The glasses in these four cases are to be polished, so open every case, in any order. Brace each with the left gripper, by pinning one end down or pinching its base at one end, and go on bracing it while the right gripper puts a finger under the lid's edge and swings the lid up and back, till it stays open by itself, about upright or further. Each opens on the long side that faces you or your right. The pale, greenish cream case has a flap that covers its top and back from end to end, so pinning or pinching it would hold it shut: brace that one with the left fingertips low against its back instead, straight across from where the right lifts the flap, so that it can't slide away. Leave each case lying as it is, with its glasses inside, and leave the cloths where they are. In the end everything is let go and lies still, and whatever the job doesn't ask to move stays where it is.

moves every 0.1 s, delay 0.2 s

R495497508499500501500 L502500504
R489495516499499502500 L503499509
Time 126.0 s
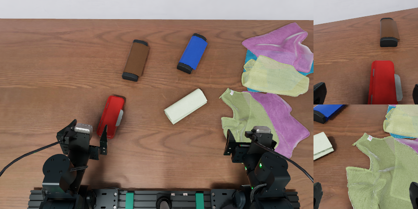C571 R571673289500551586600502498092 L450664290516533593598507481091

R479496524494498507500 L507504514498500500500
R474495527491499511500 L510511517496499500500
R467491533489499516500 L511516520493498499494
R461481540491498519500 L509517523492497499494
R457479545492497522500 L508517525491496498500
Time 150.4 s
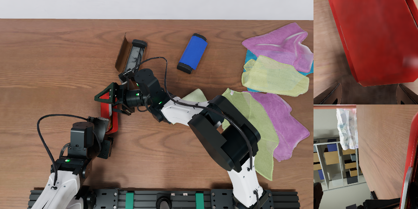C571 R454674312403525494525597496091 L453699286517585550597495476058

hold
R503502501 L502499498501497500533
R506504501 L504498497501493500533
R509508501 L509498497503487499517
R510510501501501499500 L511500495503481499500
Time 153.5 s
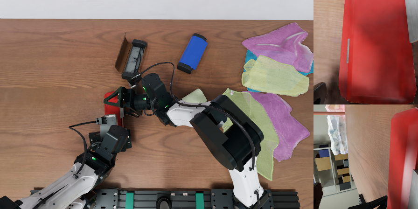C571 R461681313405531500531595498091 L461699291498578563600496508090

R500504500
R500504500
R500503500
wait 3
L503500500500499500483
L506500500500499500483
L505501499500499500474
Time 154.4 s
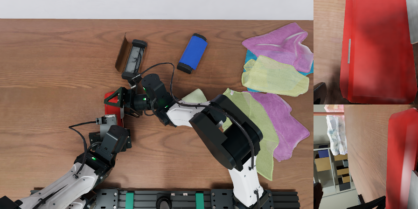C571 R461682313405531500531595498091 L461699292498578563600496508086

L504502498500499499482
L502502497500499499491
L502502497499499500493
L502502497499499500493
L502502498500499500493
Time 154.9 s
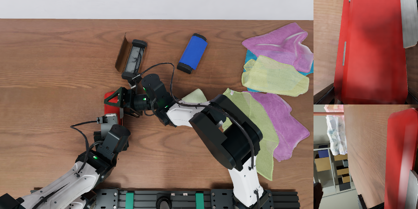C571 R461682313405532500531595498091 L462699292497577564600496509064

R500498499500499501500 L499502497500503499490
R500497498499498501500 L496501496499506499490
R500495495499497503500 L493501494499512499490
R499493492498496505500 L488502492499517500490
R500495493498497504500 L491503492499515502490
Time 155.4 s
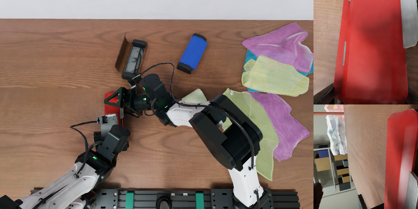C571 R461682313405531500531595498091 L462698292499577564600495508064

R501500490496497502500 L495505492498518502490
R502503489495498501500 L496506492498518501490
R502503489495498501500 L494507491498518501490
R502503490495498501500 L499506491498517501490
R502503491496498501500 L501507491498517500490
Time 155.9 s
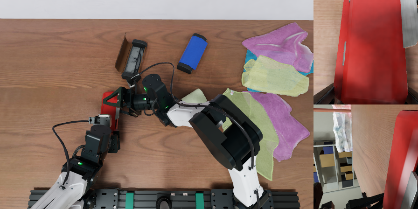C571 R460679312404526498526597500091 L456698291506576564600495496064

R501503490496499501500 L500507491499517500490
R501503490496499501500 L501507491499515500490
R501503490496499500500 L503507492499514500490
R500503491496499500500 L504506492499513499490
R500502492497499500500 L505506492499510498490
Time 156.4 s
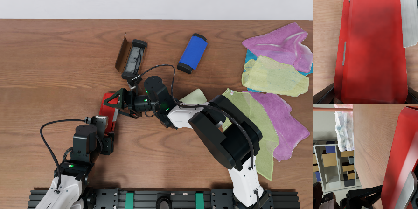C571 R461680311403524498524597499091 L453698291513577563599497484064

R500502493497499500500 L506506492499508498490
R500501493 L507506493499507498490
R500501493 L506506493499506498490
R500501494 L505506493498505498490
R499499496 L504504495499504499490
